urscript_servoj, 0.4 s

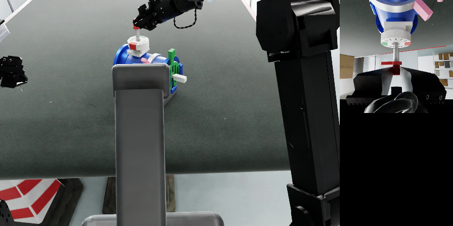R joints 21 122 108 -20 -31 -21, 519 49 236, 45 74 -50, -85 52 -1, 13. L joints 24 71 55 -40 23 31, 314 312 201, 63 -16 -76, 26 97 1, 59. Camera -163 -18 507, 75 -2 -66, -3 -100 -1
servoj([0.3720, 2.1229, 1.8789, -0.3536, -0.5474, -0.3739]) # right
rq_move(217) # right
servoj([0.4107, 1.2365, 0.9634, -0.7021, 0.4040, 0.5479]) # left
rq_move(77) # left

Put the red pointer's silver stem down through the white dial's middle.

servoj([0.3723, 2.1277, 1.8390, -0.3109, -0.5542, -0.3782]) # right
rq_move(255) # right
